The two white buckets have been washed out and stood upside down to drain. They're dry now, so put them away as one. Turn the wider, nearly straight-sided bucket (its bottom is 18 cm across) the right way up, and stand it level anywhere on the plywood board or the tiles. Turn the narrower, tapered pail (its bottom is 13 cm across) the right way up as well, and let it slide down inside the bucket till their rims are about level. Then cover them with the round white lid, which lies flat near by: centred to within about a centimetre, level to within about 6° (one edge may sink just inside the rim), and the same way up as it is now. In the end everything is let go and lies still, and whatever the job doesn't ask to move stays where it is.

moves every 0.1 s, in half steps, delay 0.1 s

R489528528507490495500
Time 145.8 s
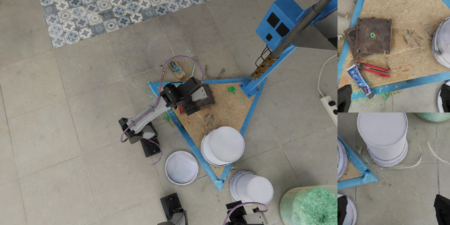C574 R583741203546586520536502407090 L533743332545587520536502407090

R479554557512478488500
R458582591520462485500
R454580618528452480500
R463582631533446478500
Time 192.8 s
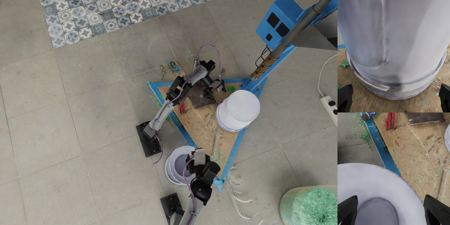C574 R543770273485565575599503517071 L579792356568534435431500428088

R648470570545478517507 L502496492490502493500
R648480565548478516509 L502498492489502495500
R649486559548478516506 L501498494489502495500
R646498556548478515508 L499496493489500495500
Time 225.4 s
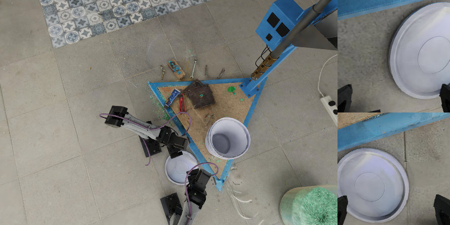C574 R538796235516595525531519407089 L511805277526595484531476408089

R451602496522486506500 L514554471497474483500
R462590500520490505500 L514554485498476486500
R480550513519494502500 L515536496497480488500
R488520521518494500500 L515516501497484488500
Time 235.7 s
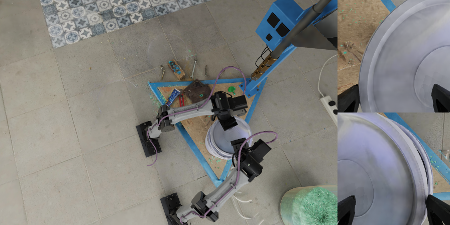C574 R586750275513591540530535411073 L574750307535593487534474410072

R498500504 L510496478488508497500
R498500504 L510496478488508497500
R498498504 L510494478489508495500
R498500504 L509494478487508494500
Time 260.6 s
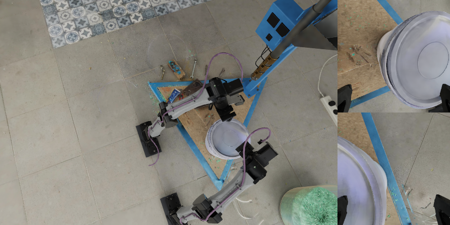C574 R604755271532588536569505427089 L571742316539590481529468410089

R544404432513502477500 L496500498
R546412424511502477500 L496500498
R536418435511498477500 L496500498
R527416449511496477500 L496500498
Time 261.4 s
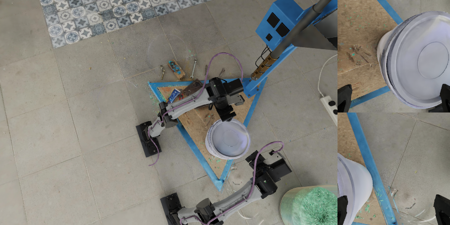C574 R613751259534586538568505427089 L571742316539590481529468410089

R503424486510498478500 L496500500
R503426486510500478500 L496500500
R504426487510500478500 L496500498
R505426485510500478500 L496500498
R505428485510500478500 L496500500
R504428487509500478500 L496500500
R505428485509500478500 L496500498
R505428485508500479500 L496500498
R506428483508500479500 L496500500
R505428485509500478500 L496500498
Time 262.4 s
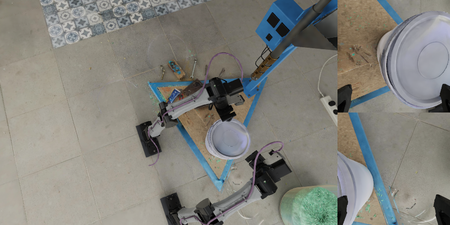C574 R613750259534586539568506427089 L571742316539590481529468410089

R507432486508500479500 L496500498
R507434486510500480500 L496500498
R508434484510502480500 L496500500
R507434486510502480500 L496500498
R505434485508500479500 L496500498
R505434485508500479500 L496500500
R507434486508500479500 L496500498
R507434486510502480500 L496500498
R507434486510502480500 L496500498
R507434486508502479500 L496500500
R507434486508502479500 L496500498
R500500500500500500500 L496500498
R500500500 L496500498
R502498496 L496500500
R504490497 L496500500
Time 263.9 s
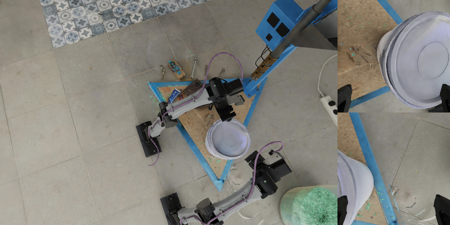C574 R612751259533587538568506427089 L571742316539590481529468410089

R504480497503500493500 L496500500
R505476498503500493500 L496500498
R505476498503500493500 L496500498
R505476498503500493500 L496500500
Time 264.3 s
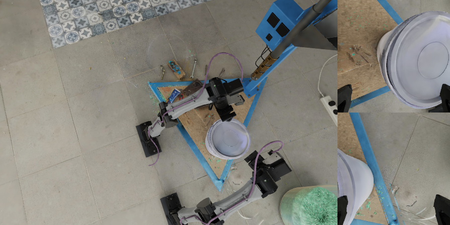C574 R612753259531588537568506427089 L571742316539590481529468410089

R507472499504500491500 L496500498
R507468499505500489500 L496500498
R509466500506500487500 L496500498
R509466500506500487500 L496500500
R509466500506500487500 L496500500
R509466500506500487500 L496500498
R509466500506500487500 L496500498
R507466499505500489500 L496500498
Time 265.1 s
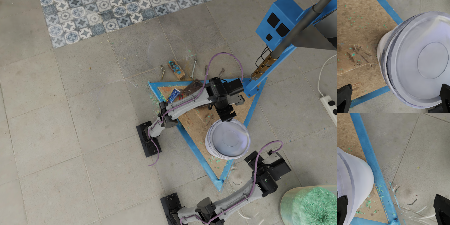C574 R612753259530588536568507427089 L571742316540590481529468410089

R507468499505500489500 L495502497
R504470497504502491500 L495502497
R504470497504502491500 L494502499
R504470497504502491500 L494502499
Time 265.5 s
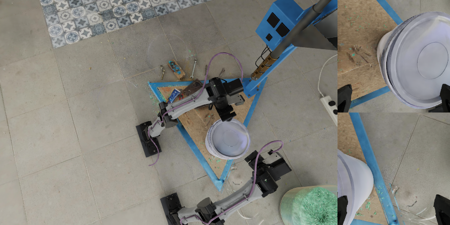C574 R612753259531588537568506427089 L571741316540590481529468410089

R502472496504500491500 L495502497
R502472496504500491500 L495502497
R502472496503500493500 L494502499
R500474496503500493500 L494502499
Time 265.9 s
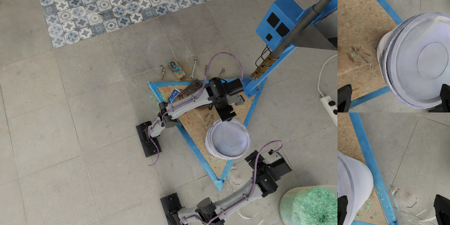C574 R613753260532587537568506427089 L571741316540590481529468410089

R500472496503500493500 L494502499
R500472496503502493500 L494502499
R501472494503502493500 L495502497
R501472494503500493500 L495502497
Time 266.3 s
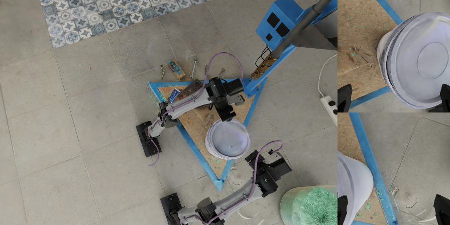C574 R613753260532587537568506427089 L571741316540590481529468410089

R500472496503500493500 L494502499
R501472494503500493500 L494502499
R500474496503502493500 L495502497
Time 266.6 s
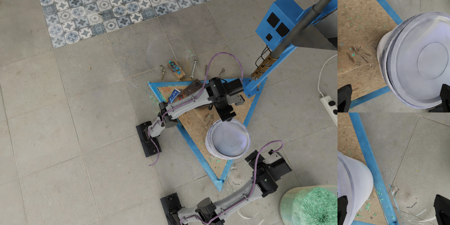C574 R613753260532587537568506427089 L571741316540590481529468410089

done
